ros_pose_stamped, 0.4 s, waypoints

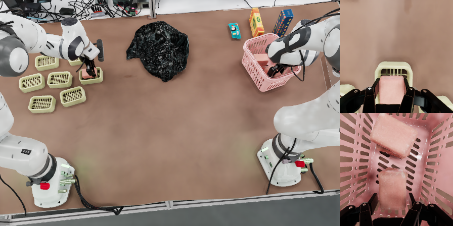R 400 -608 80, 1 1 -100, 44 -90 0, 68. L 544 364 46, 0 1 -100, -100 -9 0, 53. Camera -288 -18 1116, 45 -2 -90, -8 -100 -2
right_pose: {position: {x: 0.4002, y: -0.6076, z: 0.0796}, orientation: {x: -0.974, y: -0.225, z: -0.007, w: 0.003}}
right_gripper: {position: 0.0682}
left_pose: {position: {x: 0.5444, y: 0.3640, z: 0.0462}, orientation: {x: -0.737, y: 0.676, z: 0.004, w: 0.001}}
left_gripper: {position: 0.0535}

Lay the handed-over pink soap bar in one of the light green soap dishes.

right_pose: {position: {x: 0.3980, y: -0.6067, z: 0.0787}, orientation: {x: -0.974, y: -0.225, z: -0.005, w: 0.004}}
right_gripper: {position: 0.0677}
left_pose: {position: {x: 0.5435, y: 0.3636, z: 0.0472}, orientation: {x: -0.737, y: 0.676, z: 0.001, w: -0.001}}
left_gripper: {position: 0.0132}
